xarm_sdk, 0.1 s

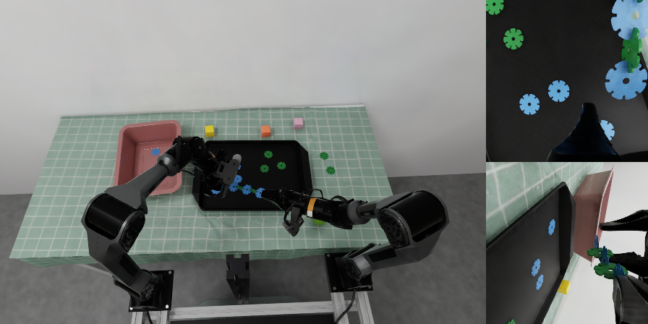R 214 -67 145, 45 84 -30, 2 33 94, 1. L 280 55 125, -1 -35 -94, -91 38 -14, 48. Camera -111 20 932, 49 -3 -87, -8 -100 -1
right.set_servo_cartesian([213.9, -67.4, 145.4, 107.8, 7.8, 154.3])
right.set_gripper_position(5)
left.set_servo_cartesian([279.6, 55.1, 124.5, -171.6, -19.0, -115.6])
left.set_gripper_position(408)

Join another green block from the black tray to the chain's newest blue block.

right.set_servo_cartesian([213.3, -68.5, 145.5, 107.4, -8.9, 149.3])
right.set_gripper_position(0)
left.set_servo_cartesian([311.9, 55.7, 125.7, -173.7, -19.3, -104.6])
left.set_gripper_position(412)
